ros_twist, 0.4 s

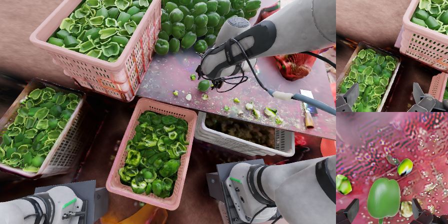R 486 -303 49, -2 -1 -100, -76 -65 2, 88. L 346 442 399, 48 1 -88, 1 -100 -1, 89. Camera 87 -8 702, 36 -10 -93, -12 -99 6

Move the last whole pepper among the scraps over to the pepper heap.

right_twist: {linear: {x: 0.000, y: 0.000, z: -0.023}, angular: {x: 0.00, y: 0.00, z: 0.00}}
right_gripper: {position: 0.088}
left_twist: {linear: {x: 0.000, y: 0.000, z: 0.000}, angular: {x: 0.00, y: 0.00, z: 0.00}}
left_gripper: {position: 0.089}
